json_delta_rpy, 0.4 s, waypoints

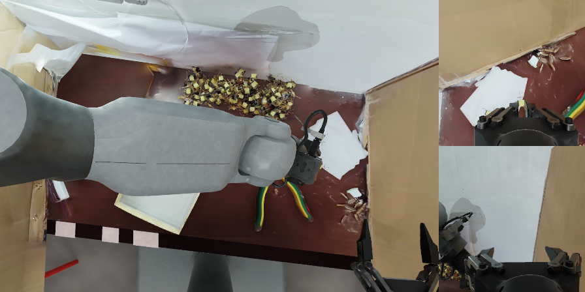R 233 -294 241, 98 -8 -18, -8 -100 -1, 89. L 336 -248 44, -4 -61 -79, -90 36 -23, 13. Camera 300 -12 717, 12 -2 -99, -1 -100 2

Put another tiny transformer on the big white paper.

{"right": {"position": {"x": -0.1, "y": 0.1, "z": -0.1}, "rotation": {"roll": 0.0, "pitch": 0.0, "yaw": -0.1}}, "left": {"position": {"x": 35.0, "y": -34.4, "z": -22.5}, "rotation": {"roll": -1.3, "pitch": -2.2, "yaw": 0.4}, "grip": 0.08}}
